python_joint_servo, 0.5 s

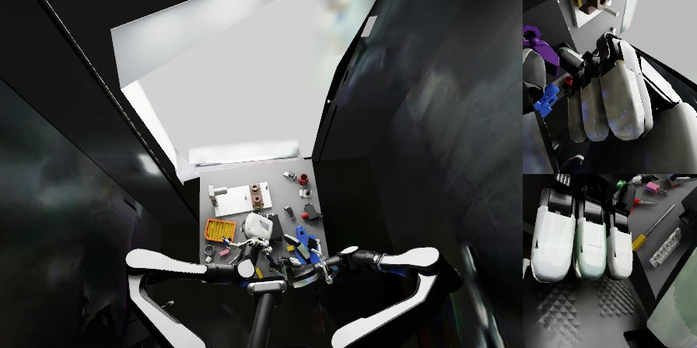R joints -58 -47 43 -64 59 -149, 282 -33 168, 69 55 -47, 68 -72 15, 69, tips 45 116 73, 50 24 82, 23 78 2, 36 76 -13, 48 75 -28. L joints 23 -79 30 97 74 -22, 361 35 98, 13 -31 -94, 94 -25 21, 12, tips 30 -94 63, 34 -60 68, 9 -85 -1, 27 -83 -16, 40 -82 -29. Camera 74 8 1189, 43 0 -90, -4 -100 -2
right.servo_j([-1.013, -0.826, 0.746, -1.109, 1.036, -2.603])
right.gripper.move(0.069)
right.move_thumb(0.045, 0.116, 0.073)
right.move_index(0.050, 0.024, 0.082)
right.move_middle(0.023, 0.078, 0.002)
right.move_ring(0.036, 0.076, -0.013)
right.move_little(0.048, 0.075, -0.028)
left.servo_j([0.408, -1.376, 0.524, 1.701, 1.290, -0.378])
left.gripper.move(0.012)
left.move_thumb(0.030, -0.094, 0.063)
left.move_index(0.034, -0.060, 0.068)
left.move_middle(0.009, -0.085, -0.001)
left.move_ring(0.027, -0.083, -0.016)
left.move_little(0.040, -0.082, -0.029)

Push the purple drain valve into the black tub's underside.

right.servo_j([-1.145, -0.977, 0.886, -0.890, 1.221, -2.763])
right.gripper.move(0.075)
right.move_thumb(0.045, 0.115, 0.073)
right.move_index(0.050, 0.025, 0.082)
left.servo_j([0.408, -1.376, 0.524, 1.703, 1.290, -0.378])
left.gripper.move(0.000)
left.move_index(0.034, -0.059, 0.068)
